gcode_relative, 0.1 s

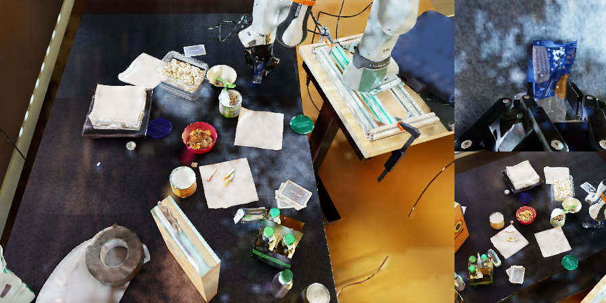R 351 -176 20, 0 0 -100, -74 67 0, 45. Camera 811 755 1016, -18 -51 -84, -95 32 1

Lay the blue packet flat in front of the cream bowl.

G91 G1 X0.2 Y0.3 Z0.0 A0.0 B0.0 C0.0 S13.1
